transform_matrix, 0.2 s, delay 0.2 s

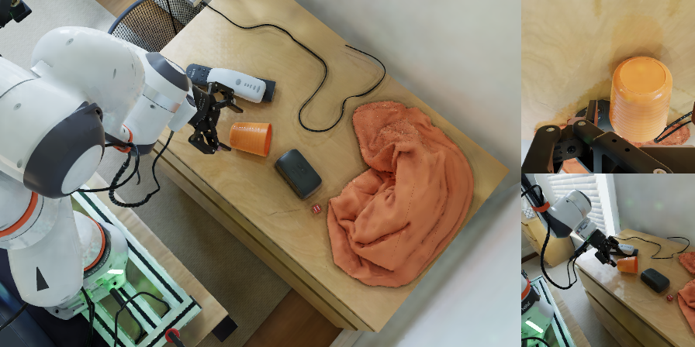R 399 -22 60, 34 -57 -75, 87 50 1, 89. Camera 163 -351 1281, 17 17 -97, 72 -69 0
matrix: -0.369 0.865 0.339 0.399 0.648 0.501 -0.574 -0.022 -0.667 0.008 -0.745 0.060; gripper: 0.089

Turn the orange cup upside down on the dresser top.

matrix: -0.415 0.829 0.376 0.403 0.617 0.560 -0.553 -0.025 -0.668 0.003 -0.744 0.052; gripper: 0.088
